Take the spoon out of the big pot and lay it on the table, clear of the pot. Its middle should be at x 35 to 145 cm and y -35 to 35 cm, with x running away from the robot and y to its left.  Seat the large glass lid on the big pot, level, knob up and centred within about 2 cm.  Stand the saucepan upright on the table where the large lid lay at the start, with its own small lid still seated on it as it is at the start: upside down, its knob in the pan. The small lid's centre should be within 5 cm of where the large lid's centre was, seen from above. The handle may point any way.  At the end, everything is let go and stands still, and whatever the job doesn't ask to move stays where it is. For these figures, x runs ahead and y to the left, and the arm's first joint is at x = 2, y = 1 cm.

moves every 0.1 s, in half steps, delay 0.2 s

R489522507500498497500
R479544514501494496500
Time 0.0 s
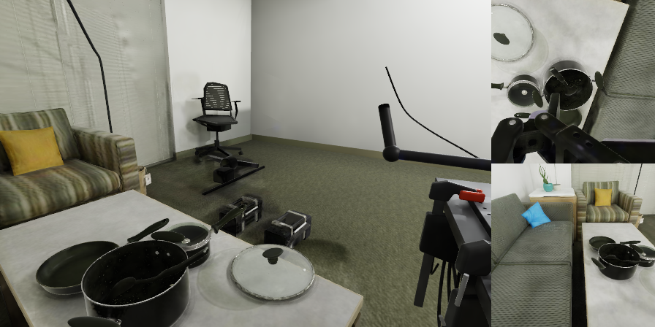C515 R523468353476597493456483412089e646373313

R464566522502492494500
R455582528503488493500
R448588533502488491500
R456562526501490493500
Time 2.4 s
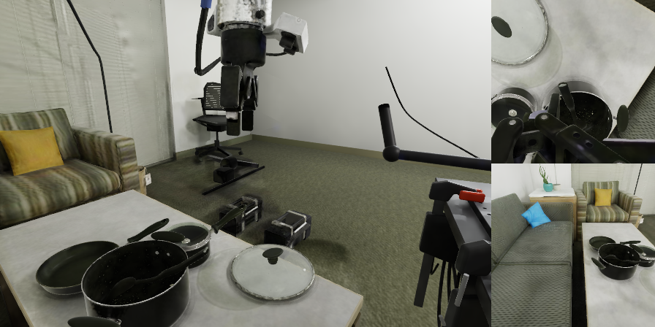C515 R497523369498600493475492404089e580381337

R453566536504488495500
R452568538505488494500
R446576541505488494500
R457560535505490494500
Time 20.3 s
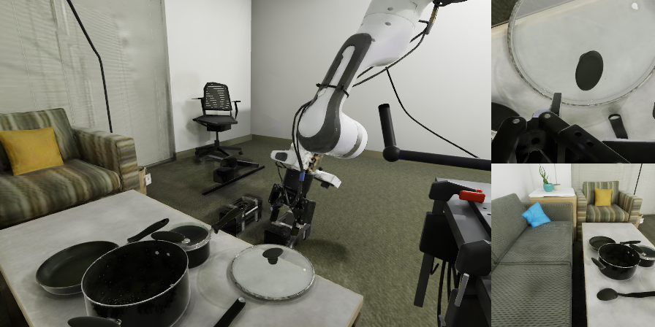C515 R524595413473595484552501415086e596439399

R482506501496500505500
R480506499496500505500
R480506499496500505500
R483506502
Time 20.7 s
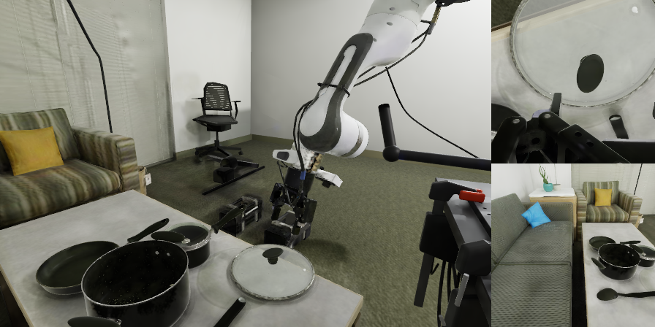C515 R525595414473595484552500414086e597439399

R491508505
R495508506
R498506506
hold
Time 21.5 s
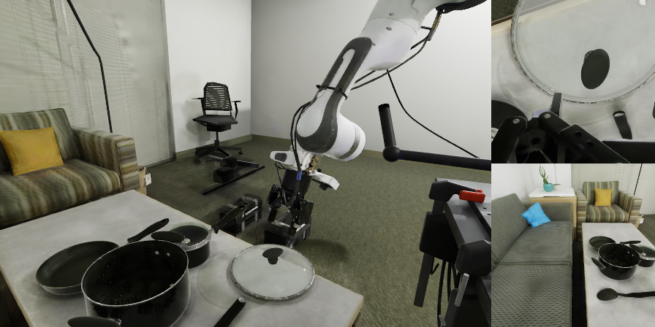C515 R523596415470594482551500414086e598442400

hold
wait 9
R498516499498502499500
R494534498498506499500
R487560497500510500500
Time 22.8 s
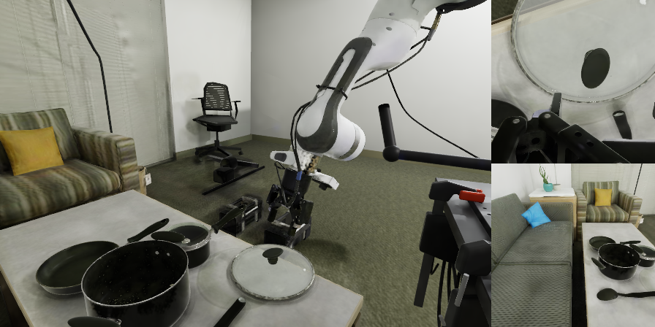C515 R523596414470594482551500414086e598443400

R483578499501514498500
R479584501503514500500
R477580507504514501500
R476570511506512502500
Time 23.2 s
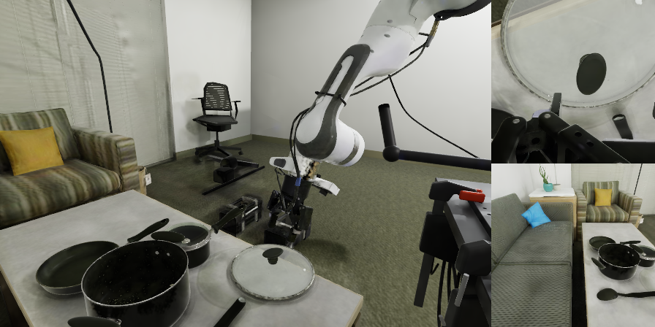C515 R523601413471594481548497413086e597446400

R479560514506512502500
R482550516506510502500
R485540516506510502500
R486536514507508503500
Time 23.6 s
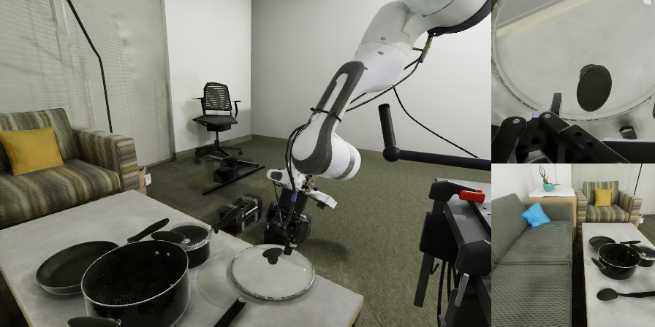C515 R521609412471594482545497411086e595454399

R487534513507506503500
R490534510506506502500
R490536510506504502500
R491532511506504502500
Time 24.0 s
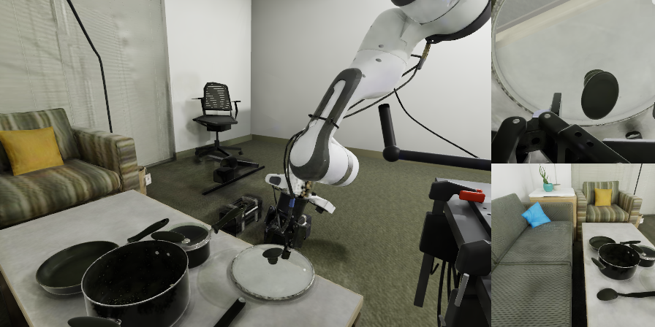C515 R520612412470594482544497410086e594457398

R491528511506504502500
R492522509506504502500
R494520511507502501500
R492518509507502501500
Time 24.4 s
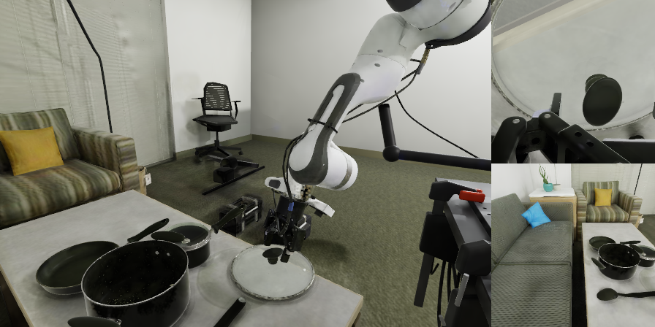C515 R519614412470594482543497410086e594460398

R492516509506502502460
R494514508506502502460
R496512505504500501460
R500508503502500501460
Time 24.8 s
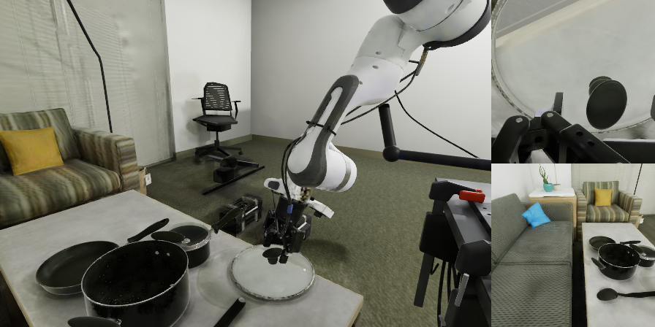C515 R519615413470594484542498409078e593461398

R500502503502500501460
R500498503500500500460
R502496501500500500460
R501496498500500500464
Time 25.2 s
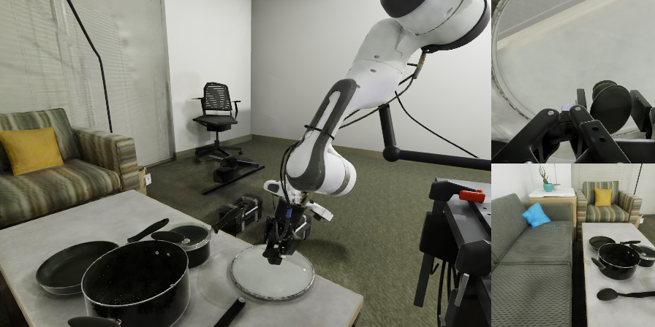C515 R518617413469594486542500409041e591462397

R501496498500500500465
R501496498500500500465
R501496498500500500465
hold
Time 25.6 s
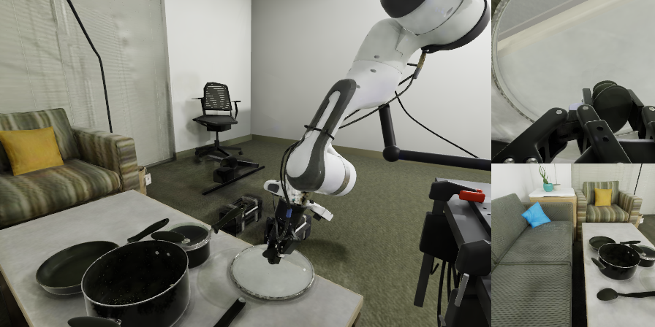C515 R518617413469594486541500409035e591462397

hold
hold
hold
hold
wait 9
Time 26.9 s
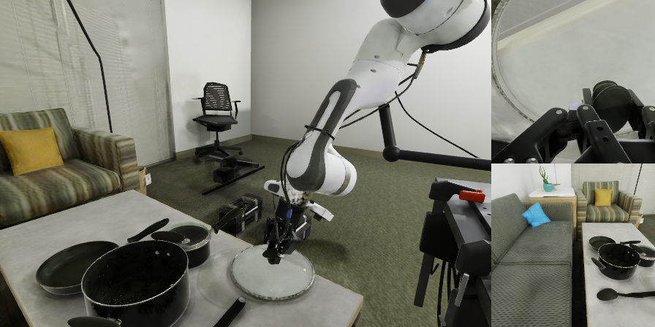C515 R518617413469594486541500409035e591462397

hold
R496474499
R491450498
R487418497
R483396496
R484368495
R485348490497506500490
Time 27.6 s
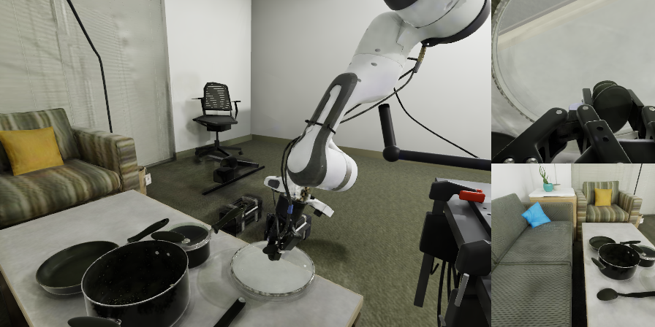C515 R518612413469594486542501409035e591457397

R475338483496510499490
R466336475496512499490
R445374466496510499490
R429414458496508499490
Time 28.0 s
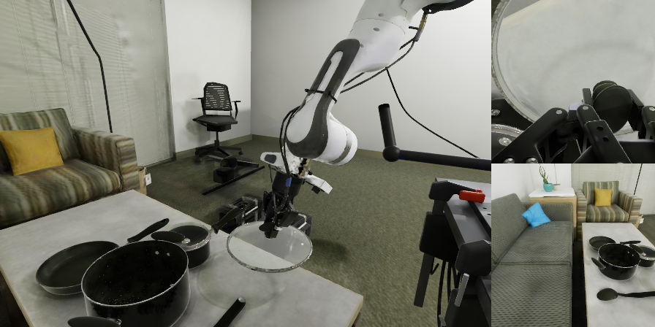C515 R515594414469594488541502409035e591441397

R414448454496508499490
R431474465496506499490
R424486470496506499490
R418490478498508499490
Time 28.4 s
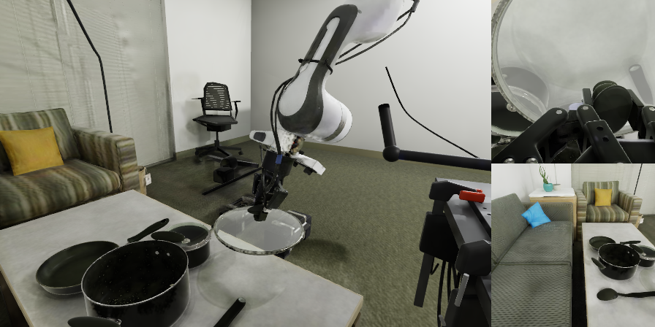C515 R507581408468594488538501408035e587430393

R401492482500510500490
R417494492500508500490
R409496489500508500490
R405500488500508500490
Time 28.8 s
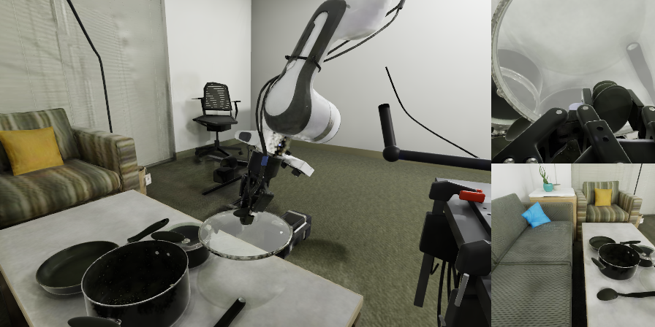C515 R498580402468594488536500407035e580429389

R396504486500508500490
R414506490497506500490
R407510485497506500490
R406512483496508499490
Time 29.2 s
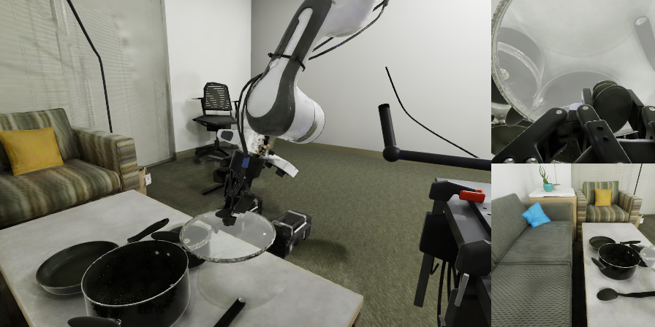C515 R487579398468594489535501406035e573430384

R396512483496508499490
R412512488497508500490
R406510483497508500490
R404512482498508499490
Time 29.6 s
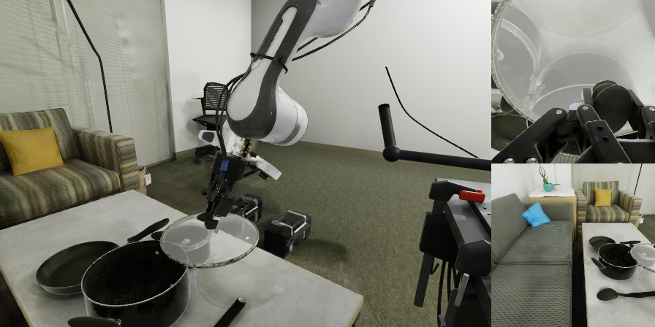C515 R477579394468594490533501406035e566432380

R394512479497508497490
R412512485497506497490
R406512483497506500490
R404512482497508500490
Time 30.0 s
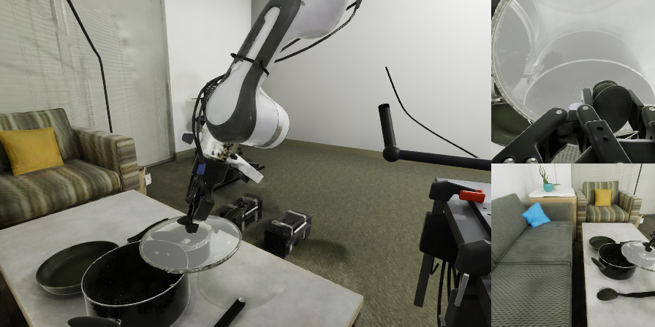C515 R466579390468594490531501405035e560435374

R395514480497508500490
R413514487498508499490
R414520485498508499490
R420524487498508499490
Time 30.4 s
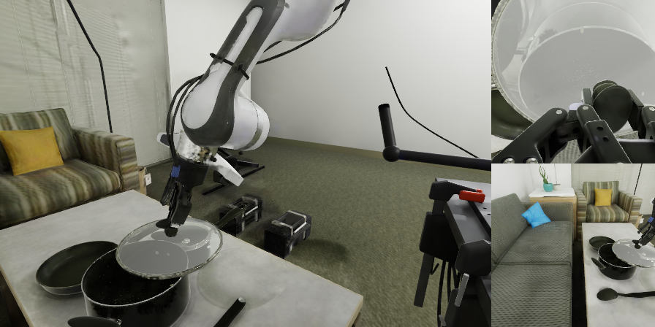C515 R455579386467594491530501404035e555439369

R423526490498506499490
R428526491497506500490
R435524494497506500490
R449520500497506500490
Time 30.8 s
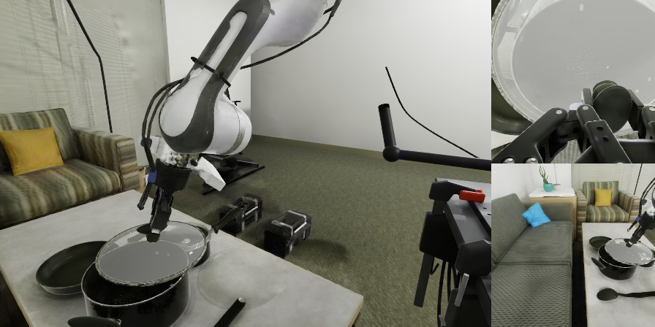C515 R447580383467594491528501404035e551444364

R459524503498506499490
R468526505
R471528505
R473530504
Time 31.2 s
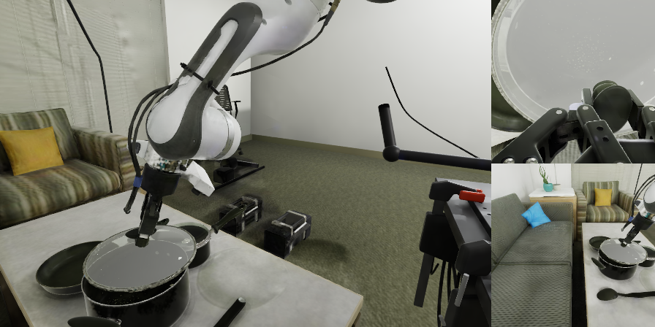C515 R442582381467594492527501404035e549449361

R475530503
R475530503
R475524503
R478518502
